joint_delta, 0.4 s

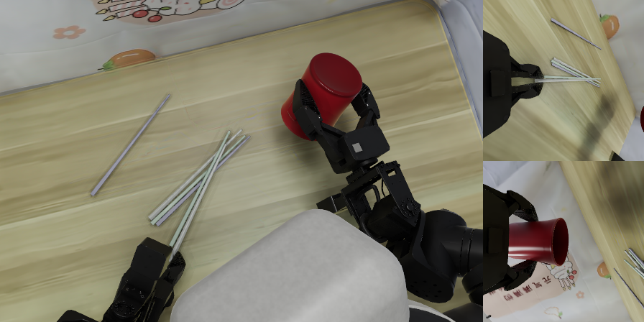R joints 10 -53 52 -115 134 47 40, 411 -211 201, 100 6 -4, -3 88 48, 88. L joints 29 41 -21 -141 18 59 -1, 234 118 12, 40 -39 -83, -70 -71 0, 8. Camera 141 19 1123, 19 -7 -98, -34 -94 0

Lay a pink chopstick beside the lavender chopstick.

R500500500500500500500480 L521509533456517527499492
